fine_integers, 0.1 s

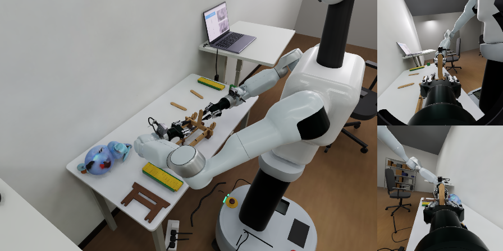R 451 -7 180, 26 97 -3, 95 -25 18, 23. L 470 54 170, -20 -95 -23, -95 25 -18, 39. Camera -2 800 962, 41 -62 -67, -84 -55 0
45130,-707,17975,-13488,-12433,-15096,2313,46951,5417,17026,10729,-16200,10768,3897

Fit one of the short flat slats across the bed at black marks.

45214,-731,17999,-13474,-12451,-15110,0,46823,4702,16765,10745,-16208,10760,4036
